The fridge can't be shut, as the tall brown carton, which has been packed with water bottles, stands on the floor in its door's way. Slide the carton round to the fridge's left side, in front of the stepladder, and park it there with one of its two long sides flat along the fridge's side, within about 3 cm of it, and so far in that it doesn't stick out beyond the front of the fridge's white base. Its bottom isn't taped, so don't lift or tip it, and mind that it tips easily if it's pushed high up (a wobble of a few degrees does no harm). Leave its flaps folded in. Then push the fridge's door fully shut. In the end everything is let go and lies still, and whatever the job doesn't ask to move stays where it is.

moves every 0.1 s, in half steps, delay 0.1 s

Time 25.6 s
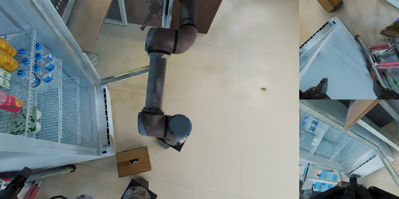C569 R483708457442545432497582558000 L390641236459588523450499413087

hold
hold
hold
hold
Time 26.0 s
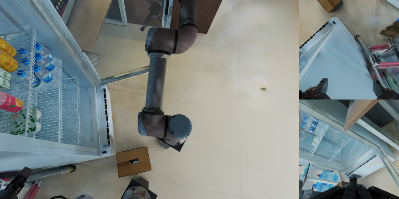C569 R482709457442545432497582557000 L390641236458588523450499413087

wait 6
L502502501
L507506504
L515512511496500499500
L527520516493500498500
L537526524489500499500
L546532527485500500500
L553536532484500502500
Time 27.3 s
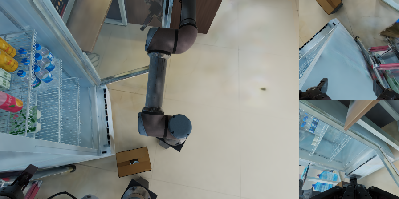C569 R483708457442545432497582557000 L393643238459589521450497413087

L558540535483500504500
L561542536482502509500
L559540539481504515500
L558538541483506521500
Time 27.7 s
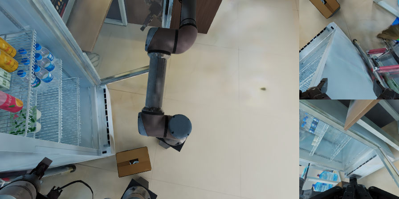C569 R483708457442545432497582557000 L399648242458590514450490414087

L553532546487510528500
L549526554492512533500
L545520563497516538500
L543512574505520542500
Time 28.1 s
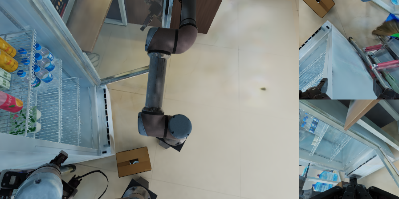C569 R483708457442545432497582557000 L406652247449586510449480417087

L543506586511524545500
L545498598520530546500
L551492611528534546500
L560484621536540543500
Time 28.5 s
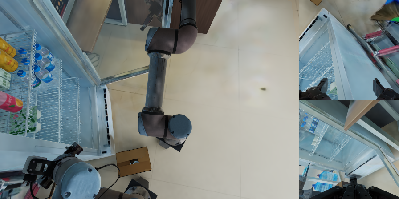C569 R483708457442545432497582557000 L411653257436575518446472421087

L572480628541544539500
L585476633546548534500
L598474634549550529500
L609472629551552522500
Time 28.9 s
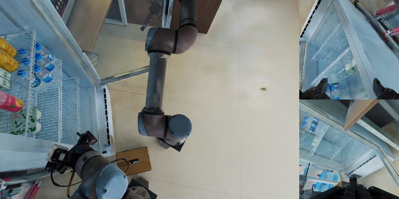C569 R483708457442545432497582557000 L419651272429558540437474427087

L617472621550552516500
L621474610548552510500
L622476597543550506500
L616478582538546503500
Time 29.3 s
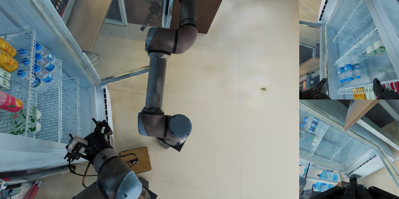C569 R483708457442545432497582557000 L432648287437542565424483437087

L604482567531540500500
L587486550525532500500
L565490535518524499500
L542494520512516499500
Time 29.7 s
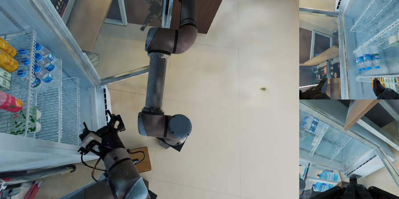C569 R483708457442545432497582557000 L445645295449531580414490449087

L524496513508510498500
L512498505504506499500
L507500502
hold
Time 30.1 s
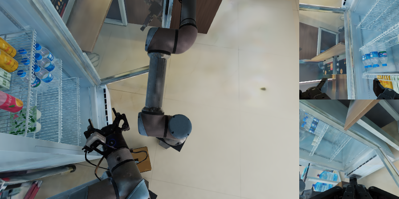C569 R483708457442545432497582557000 L449645297453528584412492453087

hold
hold
hold
hold
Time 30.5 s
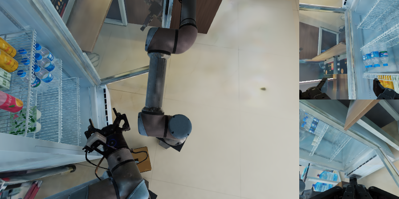C569 R483708457442545432497582557000 L449645297454528584412492454087

hold
L503498503500500502500
L517494510502502508500
L542490520504506516500
L574484533506510525500
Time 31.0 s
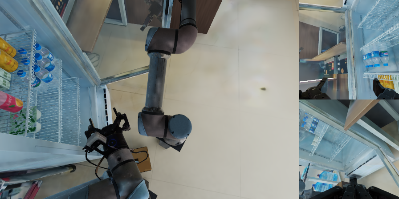C569 R483708457442545432497582557000 L450644298454528584411492454087

L612482544511518536500
L653480552513526544500
L696482556515536552500
L739494555517548558500
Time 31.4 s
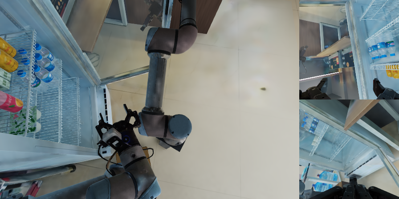C569 R483708457442545432497582557000 L462642302456518588410482459087

L778512547516558564500
L725516532511548551500
L750538517507556552500
L774566498502564555500
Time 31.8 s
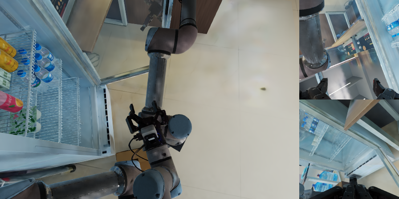C569 R483708457442545432497582557000 L491642309473503596411462476087

L721560493501552543500
L747594474496560549500
L762628450489564554500
L709612455489552544500
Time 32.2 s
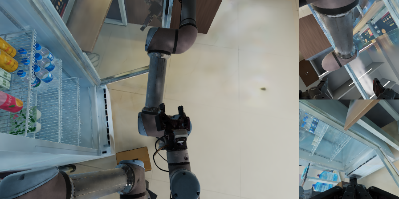C569 R483708457442545432497582557000 L520649308496499600417445496087

L720646434482556550500
L713678411475556556500
L665650425479544547500
L658678406474542554500
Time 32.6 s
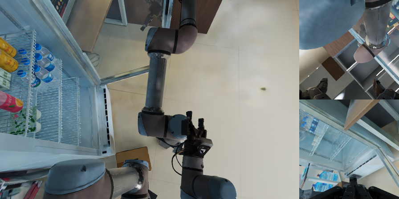C569 R483708457442545432497582557000 L548666301520508598432429519087

L638700393472538559500
L602662412477528547500
L586680400474526552500
L562684395475520556500
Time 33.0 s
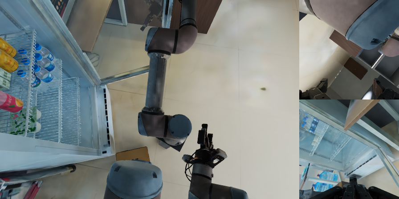C569 R483708457442545432497582557000 L566687289532523592453420537087

L542692390474516560500
L520688394477510564500
L500670403482504560500
L486642419487500553500
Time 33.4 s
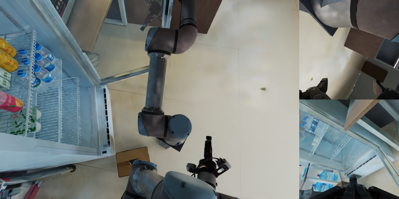C569 R483708457442545432497582557000 L572709277531541586476416548087

L478612438492498543500
L478578456495498530500
L485550473497498519500
L490528486499498511500
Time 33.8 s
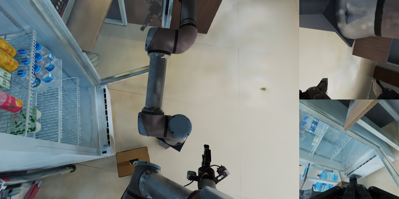C569 R483708457442545432497582557000 L571724268523549584492415552087

L494514493500500506500
L495508497
L498504499
L498504500
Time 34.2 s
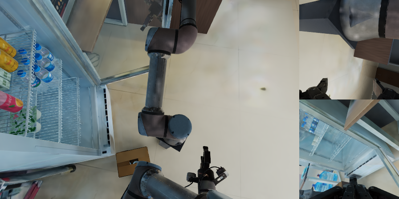C569 R483708457442545432497582557000 L570726267521551584495415552087

L496502501
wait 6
L504504499
L509516496499498502500
L518534491497494505500
L528560487496492507500
L535588483492488510500
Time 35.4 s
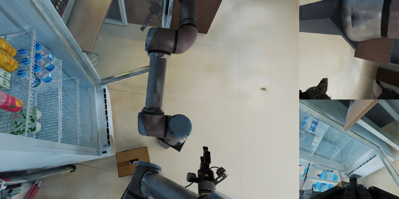C569 R483708457442545432497582557000 L570728266520551584496415553087

L543620481491486513500
L544650478487482516500
L544682478486478518500
L536712480486476520500
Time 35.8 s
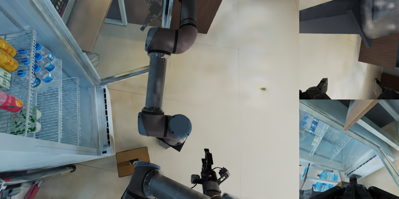C569 R483708457442545432497582557000 L575741264512555583497417556087

L524742481485472522500
L507768486485470522500
L500712492488476518500
L480728495488474519500
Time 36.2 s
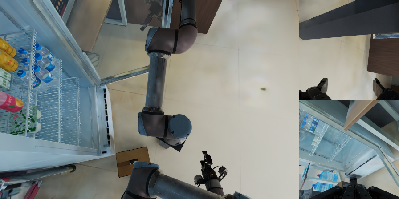C569 R483708457442545432497582557000 L579768262499561580498420561087

L460746498486472520500
L463698499490476517500
L441726503488474518500
L415748505488470519500
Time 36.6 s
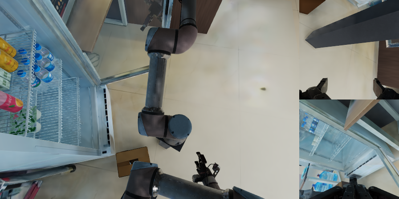C569 R483708457442545432497582557000 L576795261485564575498424564087

L425700505491476515500
L398724505490472517500
L371738506490470519500
L392690505492476517500
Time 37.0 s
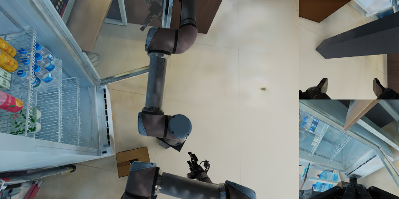C569 R483708457442545432497582557000 L567822262473566570496426567087

L365706505492472517500
L340710505492470518500
L367666505493476514500
L344674504494474516500
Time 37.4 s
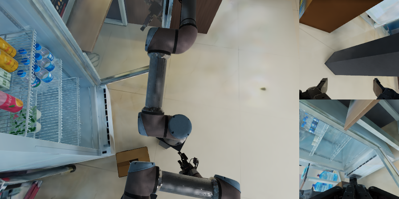C569 R483708457442545432497582557000 L551847262460566564493428569087

L329670502494472516500
L310674499492472517500
L347634500495478514500
L345624498495478514500
